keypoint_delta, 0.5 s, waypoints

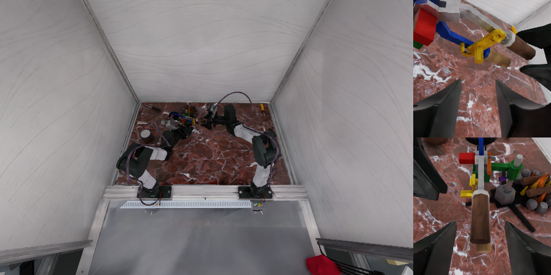R -6 781 592, -92 21 32, 30 -10 95, 56. L -102 816 553, 47 7 88, 64 -71 -29, 37. Camera 964, 1 86 51, 100 -1 0

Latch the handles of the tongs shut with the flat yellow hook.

R500499500517496553483507448 L500500500497503501503497499
